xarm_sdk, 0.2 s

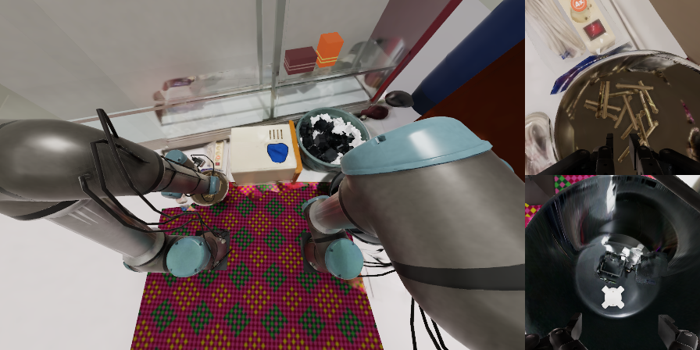R 227 -571 94, -1 0 -100, 100 -8 -1, 87. L 352 377 -91, -1 0 -100, -47 -88 0, 22. Camera 67 9 747, 38 1 -93, 2 -100 -1
right.set_servo_cartesian([227.2, -571.0, 94.0, -179.7, 0.3, 85.2])
right.set_gripper_position(848)
left.set_servo_cartesian([352.1, 376.7, -91.3, 179.8, 0.5, -28.0])
left.set_gripper_position(214)

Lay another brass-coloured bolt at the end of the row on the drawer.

right.set_servo_cartesian([227.3, -571.2, 94.1, -179.7, 0.3, 85.2])
right.set_gripper_position(849)
left.set_servo_cartesian([362.5, 352.9, -134.3, 180.0, 1.0, -12.0])
left.set_gripper_position(217)
